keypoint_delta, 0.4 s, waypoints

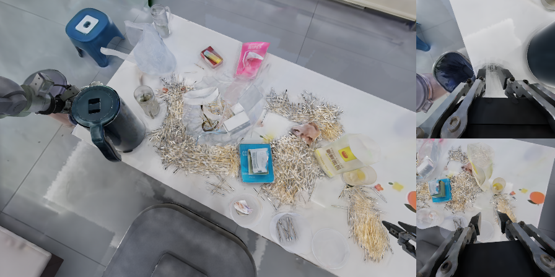R 448 530 -50, 1 91 42, 100 1 -5, 38. L -447 738 348, 30 91 29, 69 0 -72, 26. Camera 753, 0 95 30, 100 0 0

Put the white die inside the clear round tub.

R500500500496500500505500500 L502500500486500516515500485
